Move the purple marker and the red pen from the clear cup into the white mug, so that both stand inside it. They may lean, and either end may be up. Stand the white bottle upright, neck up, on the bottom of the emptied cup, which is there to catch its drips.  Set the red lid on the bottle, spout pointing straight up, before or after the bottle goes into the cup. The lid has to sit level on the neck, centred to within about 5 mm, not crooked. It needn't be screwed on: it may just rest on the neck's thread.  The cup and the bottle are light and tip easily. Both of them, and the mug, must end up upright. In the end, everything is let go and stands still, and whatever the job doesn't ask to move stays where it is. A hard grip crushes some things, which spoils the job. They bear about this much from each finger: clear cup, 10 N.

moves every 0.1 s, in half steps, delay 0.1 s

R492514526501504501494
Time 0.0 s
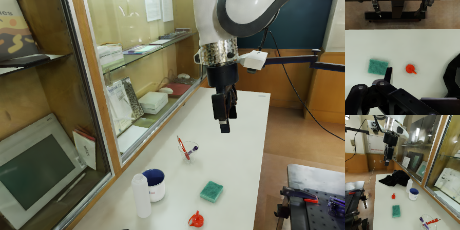C527 R533578379516597484457493410087e625473340

R483528550502506504494
R482532560502508504500
R476540574503508503492
R472542581503508503492
R466542591503508503495
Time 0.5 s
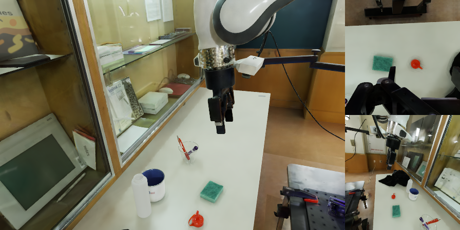C527 R531583386513598485453492412076e621473342

R469532576
R468532577503504503493
R465534580502506504492
R463538589503506506494
R468530574502506504500
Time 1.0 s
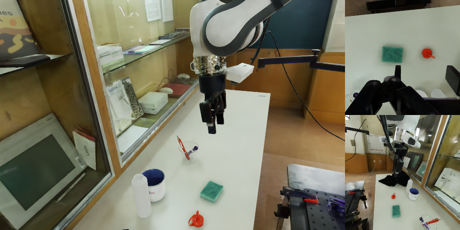C527 R527590399510599486448493415065e612474347

R465534574500506506492
R462536577500506506492
R458540585500508506495
R464532570500506506500
R464536573500506506493
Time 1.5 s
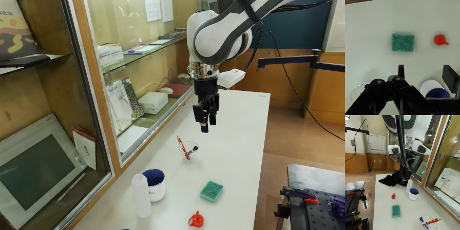C527 R524597412507599488444494417058e603476353

R461538576500508506492
R460540586499508507494
R464534573500506506500
R464536576500506506492
R461540579502506507492
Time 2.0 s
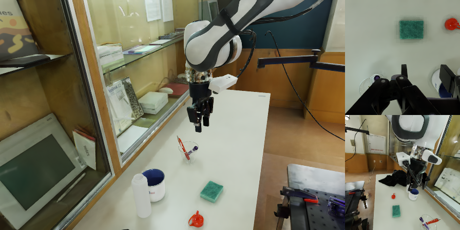C527 R520604424505599489440494421049e594480360

R458542587502508507495
R464534573500506506500
R462538577500506506494
R461540582502508507494
R458544590503508508495
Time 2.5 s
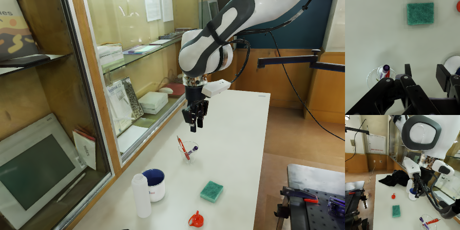C527 R516611435502599490436493424038e586486366

R465536574502506507500
R462540577502506507500
R460542580502506507500
R457546589502508507500
R462538575502506507500
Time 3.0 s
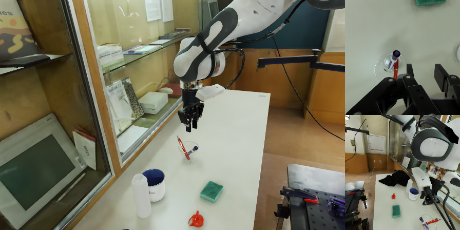C527 R512618447498600491431492428036e580493373

R461542579502506507500
R458544579502506507500
R457542580503506508500
R459540575502506510500
R462538563500504508500
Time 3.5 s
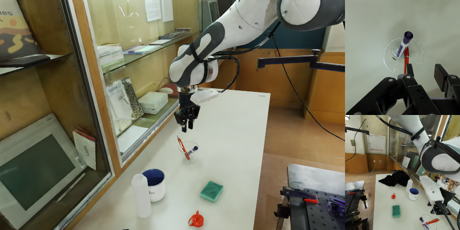C527 R508626460496600493428492431036e574502380

R466534553500504508500
R469528545502502507500
R470522538500502506500
R473518532500502506500
R474514530500502506500
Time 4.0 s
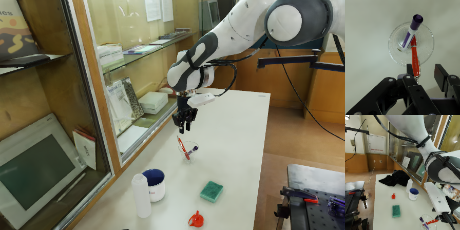C527 R505632467494600494426492433036e571510385

R477512527500502506500
R478512526500502506500
R478512526500502506500
R481508520500502506500
R481504517500502506500
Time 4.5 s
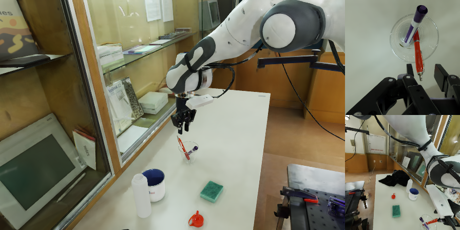C527 R504634470494600495426492434036e570513387

R482502513500502506500
R483500512
R485498510
R485498510
R488500510
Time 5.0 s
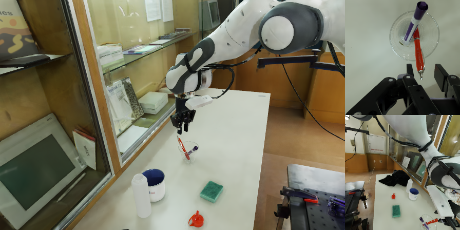C527 R503635470493600495425491434036e570514388

R492500509
R496502504
hold
hold
hold
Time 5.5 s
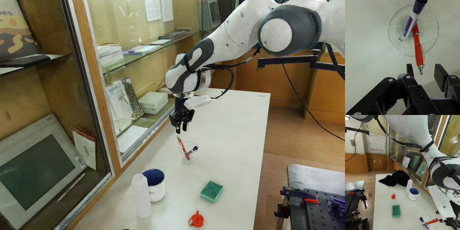C527 R502635472491599495425490435036e570515389

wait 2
R499520499
R497538497500498500500
R494550497
R494550500
R493544502
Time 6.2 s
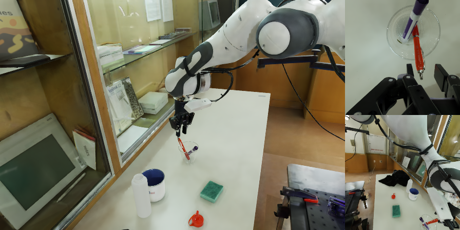C527 R501639471491599495425490434036e569517389

R494534503
R494526503
R496522504
R496520504
R496520504
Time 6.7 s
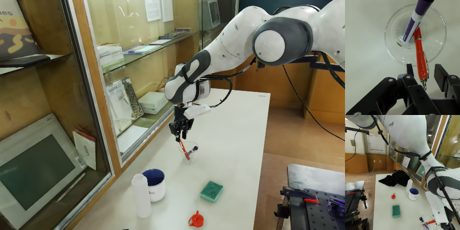C527 R501645471491599495426490434036e568521390

R494520503500498500500
R496516502
R497510503
R497504503
R497502503
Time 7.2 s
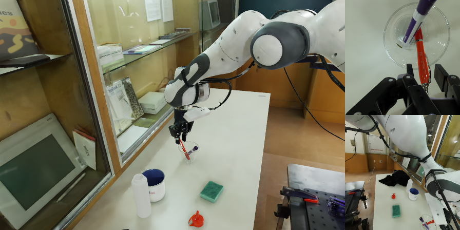C527 R500648470492599494426490434036e567523391

hold
hold
hold
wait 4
R501498501500500500464
R501498501500500500464
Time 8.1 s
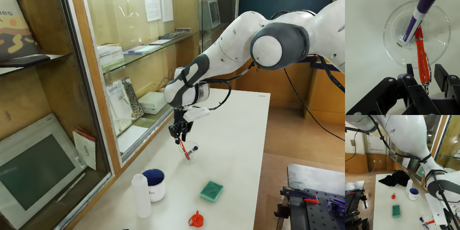C527 R500648471491599494426490433034e567524391

R501498501500500500468
R501498499500500500477
R501498499500500500486
R501498499500500500488
R501472499500500500488
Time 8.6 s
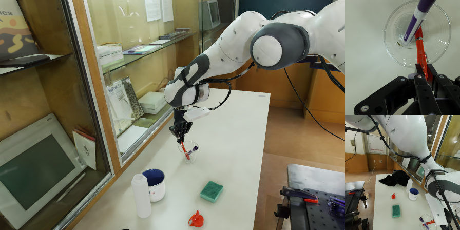C527 R500648471491599494426490433011e567523391

R501446499500500500488
R503408489504502501490
R508374477507506501490
R504362443511510503490
R502364411516516501490
R497392390517516500490
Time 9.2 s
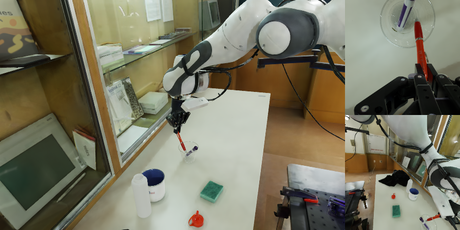C527 R496633472486599499426489434011e569515387

R496418380516516498490
R500440384516516498490
R500454392516516498490
R499462400516516498490
R495464401516516501490
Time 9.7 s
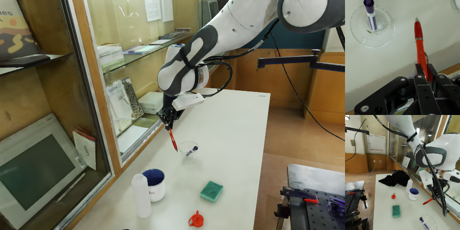C527 R487620454484598510422493438011e570501373

R489470404516516501490
R485472406516516501490
R482476406516516501490
R475482410514516502490
R477486417514516502490
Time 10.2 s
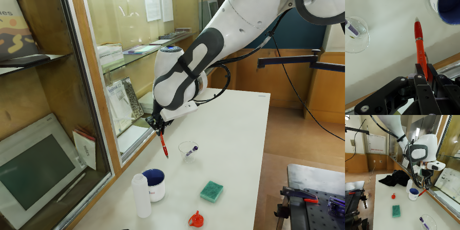C527 R479616438482596521418497443011e569496361

R481490430513514504490
R487492444511512503490
R502494466508510500490
R502500480508510500490
R501504490508510500490
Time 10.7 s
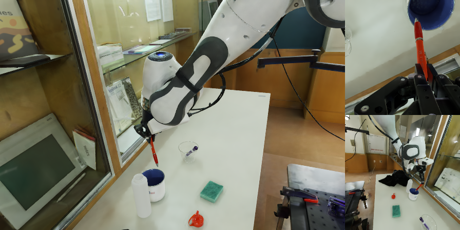C527 R471615426481594527415498447011e566496352

R497508492508510500490
R494512492507508498490
R493510493506508500490
R491508497507506501490
R489506500508506500490
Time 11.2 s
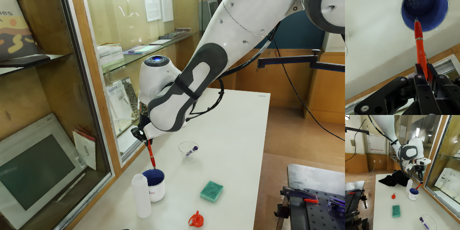C527 R469616424481594529414498450011e565497350

R489506500508506500490
R492504500507506498490
R496502502506506500490
R500500506504506498490
R504498507504506498490
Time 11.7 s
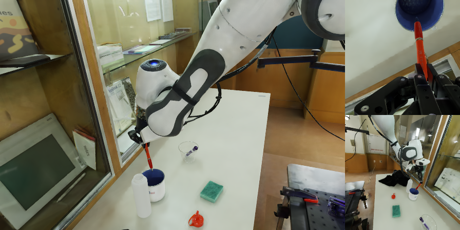C527 R467618423481593531413498450011e563498349

R504496507504504498490
R506496506504504498490
R504498504
hold
R504502498
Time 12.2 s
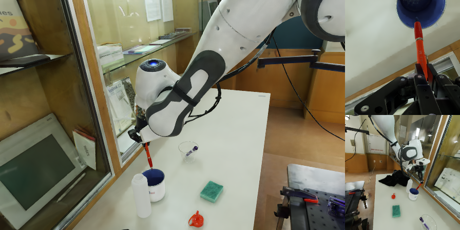C527 R467617424481593533412499452011e563498348

R504502498
hold
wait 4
R503524494
R503550489
R505578483
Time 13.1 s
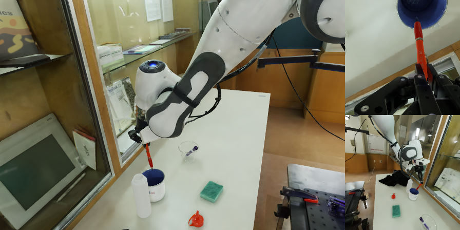C527 R467618424482592534412500452011e562499348

R505592477
R504590479
R502578480
R501562484
R500548489497502506490
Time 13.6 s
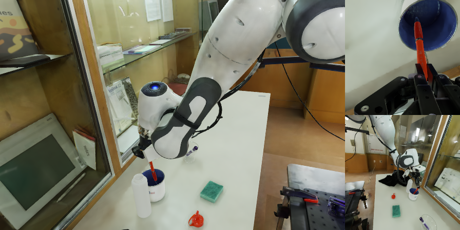C527 R469633420484593534413503452011e557505347

R500538489497502506490
R498530490497502506490
R497522492497502506490
R497520492497502506490
R497520492496502507490
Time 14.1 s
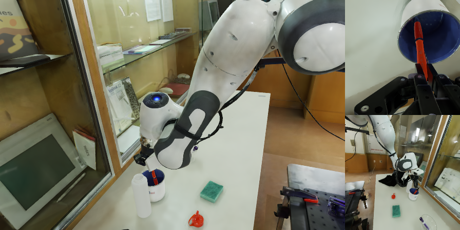C527 R470639419484592535413503451011e554509347

R498522490496502507490
R498524490494502506490
R500520492496502504490
R497514494496502504522
R496508496496502507522
